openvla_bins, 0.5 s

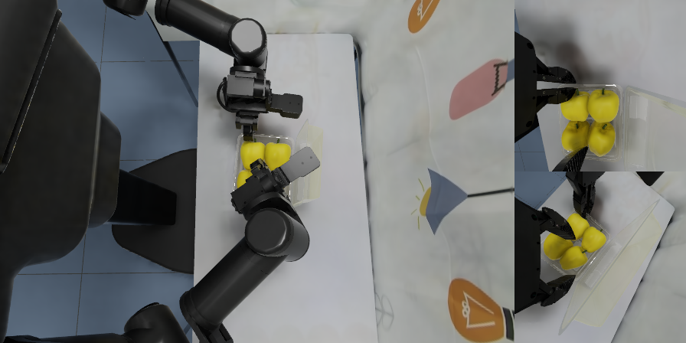R 43 31 797, 18 -3 98, 55 83 -7, 86. L -22 -108 876, 0 30 95, -9 95 -30, 9. Camera 889, -1 -19 -98

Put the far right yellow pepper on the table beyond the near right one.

128 128 154 127 127 128 192 128 128 128 128 128 128 0
